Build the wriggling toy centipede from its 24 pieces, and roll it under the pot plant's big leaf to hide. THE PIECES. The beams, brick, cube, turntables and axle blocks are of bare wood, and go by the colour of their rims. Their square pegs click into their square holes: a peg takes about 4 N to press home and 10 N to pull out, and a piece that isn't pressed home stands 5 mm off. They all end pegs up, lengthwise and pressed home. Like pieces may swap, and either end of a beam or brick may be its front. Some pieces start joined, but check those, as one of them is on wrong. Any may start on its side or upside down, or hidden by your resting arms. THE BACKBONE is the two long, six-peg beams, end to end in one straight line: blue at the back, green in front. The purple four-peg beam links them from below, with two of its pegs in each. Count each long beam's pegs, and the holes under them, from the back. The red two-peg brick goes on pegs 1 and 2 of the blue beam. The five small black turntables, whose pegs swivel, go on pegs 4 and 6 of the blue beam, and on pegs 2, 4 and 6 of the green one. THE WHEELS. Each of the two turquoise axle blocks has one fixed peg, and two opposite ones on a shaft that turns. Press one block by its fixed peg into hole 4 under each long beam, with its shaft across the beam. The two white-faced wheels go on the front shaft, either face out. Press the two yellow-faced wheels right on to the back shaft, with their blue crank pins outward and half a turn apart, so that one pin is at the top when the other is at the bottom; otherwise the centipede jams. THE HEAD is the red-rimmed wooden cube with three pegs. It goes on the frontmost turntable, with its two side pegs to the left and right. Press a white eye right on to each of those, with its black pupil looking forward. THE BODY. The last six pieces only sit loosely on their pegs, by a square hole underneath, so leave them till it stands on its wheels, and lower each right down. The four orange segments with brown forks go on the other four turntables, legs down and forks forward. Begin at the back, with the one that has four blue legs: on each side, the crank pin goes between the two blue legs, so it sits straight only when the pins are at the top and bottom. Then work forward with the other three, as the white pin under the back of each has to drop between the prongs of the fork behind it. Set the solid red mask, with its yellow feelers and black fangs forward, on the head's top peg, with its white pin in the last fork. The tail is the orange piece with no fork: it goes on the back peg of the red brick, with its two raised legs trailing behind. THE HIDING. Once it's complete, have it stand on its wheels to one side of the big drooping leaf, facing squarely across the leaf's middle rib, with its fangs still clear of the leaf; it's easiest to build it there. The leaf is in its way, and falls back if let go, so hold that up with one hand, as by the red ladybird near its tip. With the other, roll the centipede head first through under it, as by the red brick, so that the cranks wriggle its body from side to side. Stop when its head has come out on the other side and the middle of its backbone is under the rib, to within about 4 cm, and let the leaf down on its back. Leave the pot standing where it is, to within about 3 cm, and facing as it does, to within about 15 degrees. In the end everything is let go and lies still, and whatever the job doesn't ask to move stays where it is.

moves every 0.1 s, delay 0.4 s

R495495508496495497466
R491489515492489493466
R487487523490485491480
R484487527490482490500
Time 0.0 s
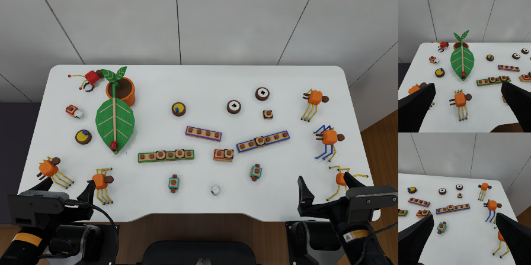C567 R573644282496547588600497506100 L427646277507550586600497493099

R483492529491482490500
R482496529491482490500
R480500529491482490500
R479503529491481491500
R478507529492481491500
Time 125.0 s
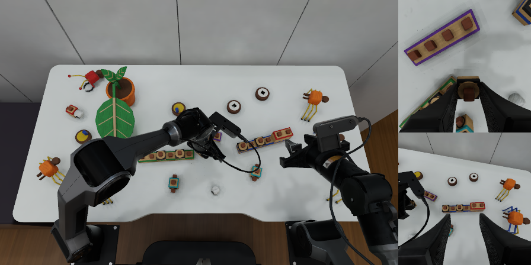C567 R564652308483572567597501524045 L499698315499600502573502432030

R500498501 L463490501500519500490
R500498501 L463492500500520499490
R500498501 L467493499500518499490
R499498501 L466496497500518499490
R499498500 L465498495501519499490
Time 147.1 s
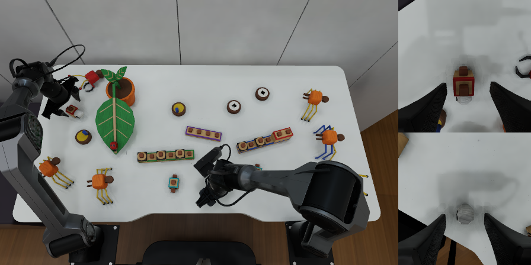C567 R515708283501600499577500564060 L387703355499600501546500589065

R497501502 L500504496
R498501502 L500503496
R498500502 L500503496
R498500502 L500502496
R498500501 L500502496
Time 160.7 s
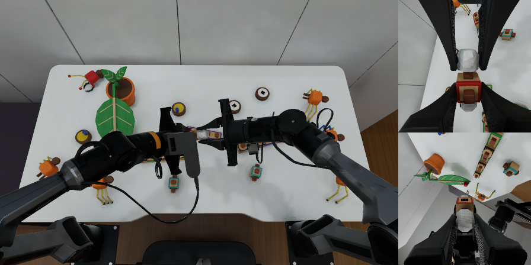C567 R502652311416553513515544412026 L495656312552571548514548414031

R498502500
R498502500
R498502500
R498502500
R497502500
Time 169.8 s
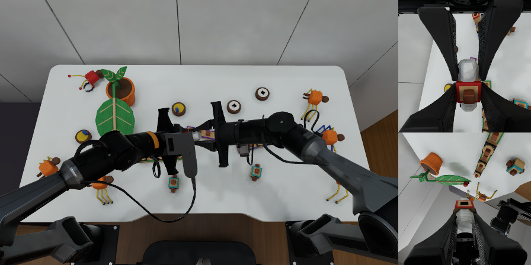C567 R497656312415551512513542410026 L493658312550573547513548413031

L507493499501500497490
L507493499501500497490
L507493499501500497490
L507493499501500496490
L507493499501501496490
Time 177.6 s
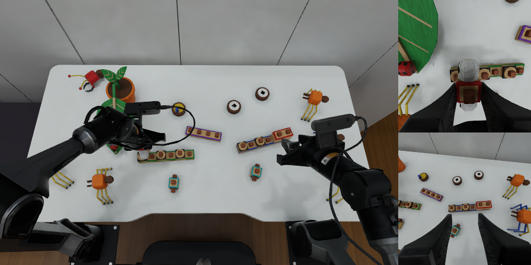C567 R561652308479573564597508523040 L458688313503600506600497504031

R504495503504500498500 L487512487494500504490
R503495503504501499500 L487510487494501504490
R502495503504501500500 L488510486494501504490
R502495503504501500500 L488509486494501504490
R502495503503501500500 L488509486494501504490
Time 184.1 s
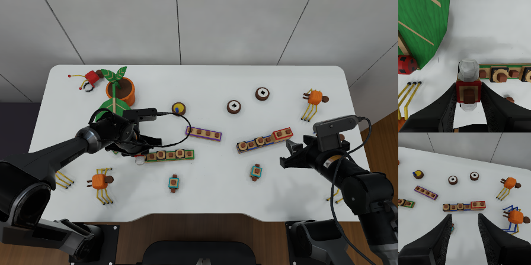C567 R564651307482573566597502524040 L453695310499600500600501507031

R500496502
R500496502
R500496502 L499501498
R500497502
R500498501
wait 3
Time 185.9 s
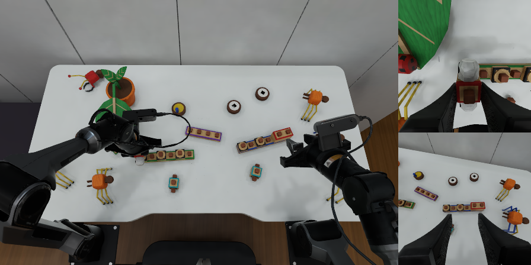C567 R564650308482573566597502524040 L453696310498600499600502508031

L501502500
L501503500
L501504499
L501504499
L501505499
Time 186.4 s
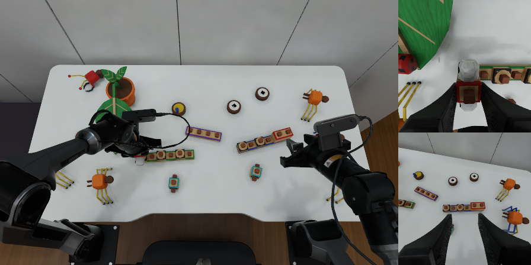C567 R564650308482573566597502524040 L453696310498600500600501508031

L501505500
L501505499
L501505499
L501505499
L500505500
L500503500
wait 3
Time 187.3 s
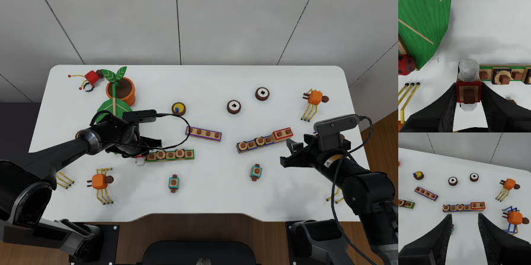C567 R564650308482573566597502524040 L453697310499600500600501508031

L498505496498500501490
L497509493496500502490
L496512491495500503490
L494514489494500503490
L493514486494500503490
L493515484493500503490
L493515485493500503490
L493515485493500503490
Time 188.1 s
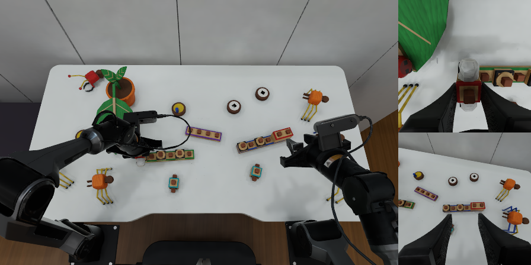C567 R564650308482573567597502524040 L453699310498600500600502508031

L495510490496500502490
L497505494498500501490
L499502498499500500490
L500499501501500500490
hold
hold
hold
hold
L500500500500500500516
L500500500500500500516
L500500500500500500514
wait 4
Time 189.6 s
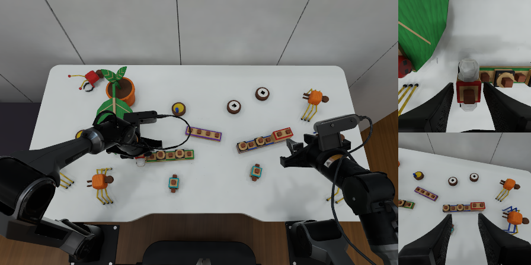C567 R564650308482573567597502524040 L453699310498600500600502508046

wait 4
R498491504498494495525 L500491500
R497482509496487490525 L500482500
R496484511494482486513 L499472500501501499500
R495493510492480485500 L499464502503501498500
R494503509491480486500 L497459504506503496500
R494508509490480487500 L495456504509505494500
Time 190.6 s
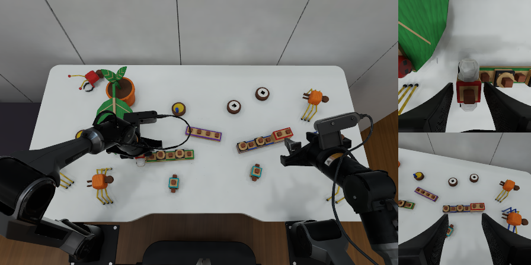C567 R563647310482573566596498528064 L453698310498600499600502508046

R494513510491479488500 L493457503512506493500
R494516510491478489500 L492459501513506492500
R494519510491478490500 L491464498513507493500
R494521510491478490500 L491468496512507494500
R495525509490477491500 L491471496513507495500
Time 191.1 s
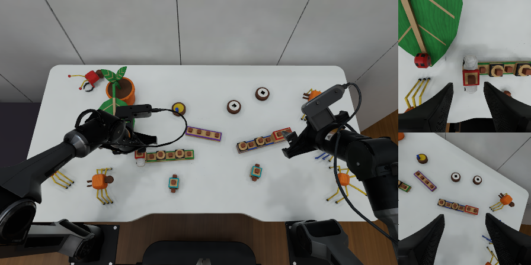C567 R561646315482582554582482554065 L450684311502600508600498504046

R495525509491477492500 L491472497514506495500
R495528508491477493500 L491473497515506495500
R495530507491477494500 L492473498515506496500
R496532506491477495500 L492474497516506497500
R496533506491476496500 L492475497516506497500
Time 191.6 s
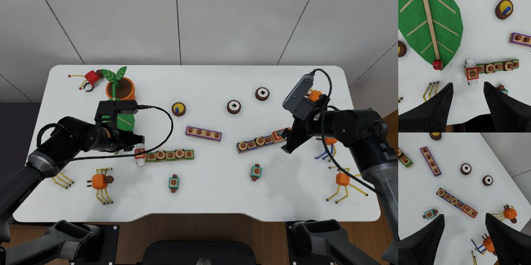C567 R559655321481591538558479579065 L446672310509597525600492495046

R496535505491476497500 L492476496516506498500
R496536505492476497500 L492477496516505499500
R497538504492476498500 L492477496517505500500
R497539503493476500500 L492478496517505500500
R497539502494478501500 L493479496516504501500
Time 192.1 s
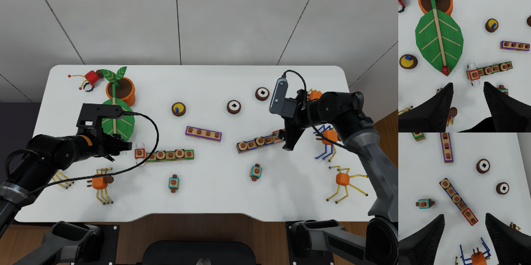C567 R558668324480596521527485595065 L441664308515590542598491485046

R497535501494480502500 L494481496514503501500
R497529500495484502500 L495483497512502500500
R498524499496487502500 L496486497510502501500
R498519499497490502500 L498488498509502500500
R498515498497493502500 L499489498508502500500
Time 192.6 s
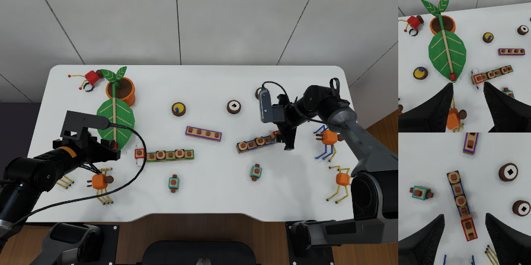C567 R557684326478598504495494600065 L437657306516580558598497478046

R498512498497494502500 L499490499507502500500
R499510498497495503500 L500490499506501500500
R499509498498496503500 L500490499505501499500
R499509498498496502500 L499491499505500499500
R498509497498496502500 L500491499505501500500
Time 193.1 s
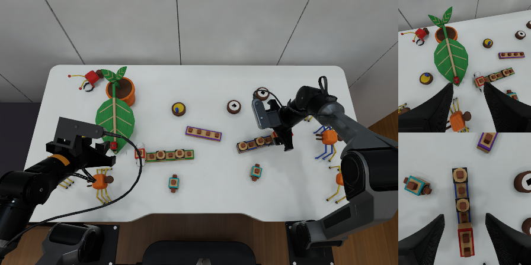C567 R557693326478597497480498598065 L436654305515575564597501475046

R499508496497497502500 L500492499505501500500
R498504497498498502500 L500493500504500499500
R498502497 L500494500504500499500
R499500497 L501494500503500499500
R499500497 L502493501503500499500
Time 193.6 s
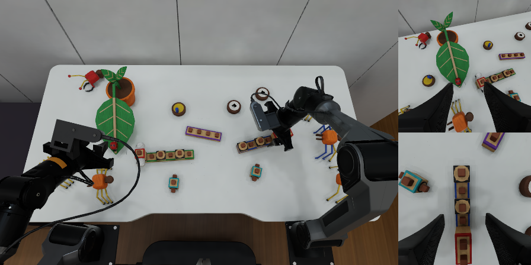C567 R557696326477597495474499596065 L435653305515573567597503475046

R499500496 L502493501
R499500496 L501493501
R499500496 L501493501
R499500496 L501493501503500499500
R499500496 L501493501503500499500
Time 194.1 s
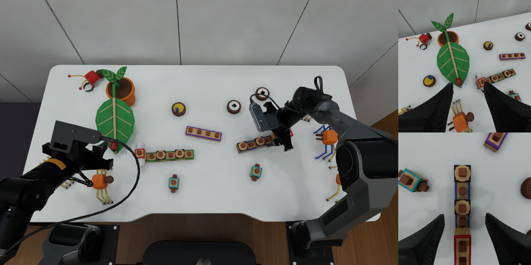C567 R557697326477597495473499596065 L435653304515573567597503475046

R499500496 L501493501
R499500496 L501493501503500499500
R499500496 L501493501
R500501496 L501493501503500499500
R500501496 L501493501503500499500
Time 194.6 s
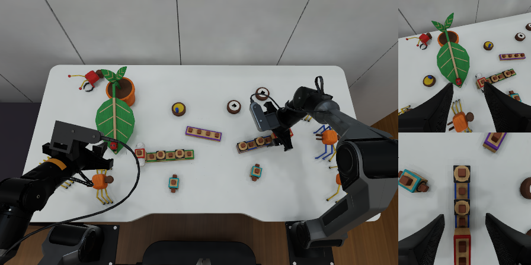C567 R557697327476597495473498596065 L435653304515573567597503475046

R500501496 L501493501503500499500
R500501496 L501493501
R500501496 L501493501
R500501497 L501494501
R500500497 L501496501
R500501498 L501497501
L501498500
L501498500
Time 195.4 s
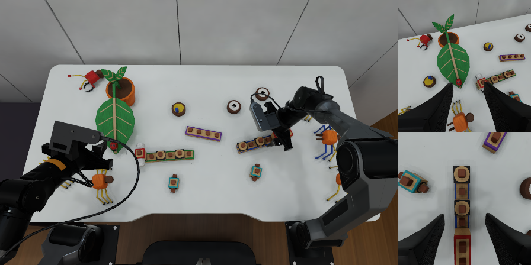C567 R556697326475597495473499596065 L435652304515572568597503475046

L501498500
L501498500
L501498500
R498509497498501500500
R496515496
R495516496
R495515499
R495513502
R495511503
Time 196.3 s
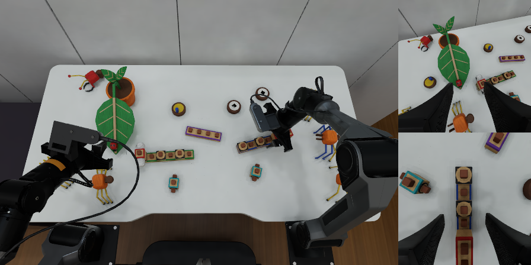C567 R556699325475597492474502596065 L435652304515571569597503475046

R496507503
R496507503
R495507502
R495509502
R495509502
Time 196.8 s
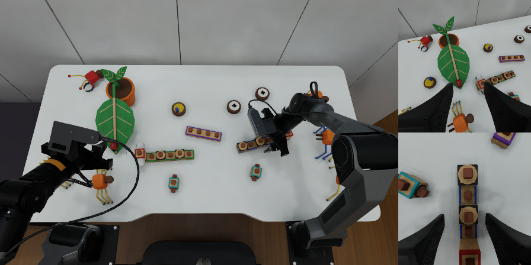C567 R556704324475596491475502597065 L435652304515571569597503475046

R496506502
R497503502
R497501503
R498501503
R498501503
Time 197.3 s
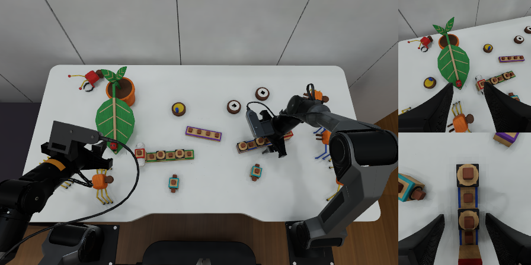C567 R555707323475596491475502597065 L435651305515571569597503475046

R498500503
R497500503
R497500503
R498500503
R498500503
R498500503
R498500503
R498500503
R498500502
R498500501
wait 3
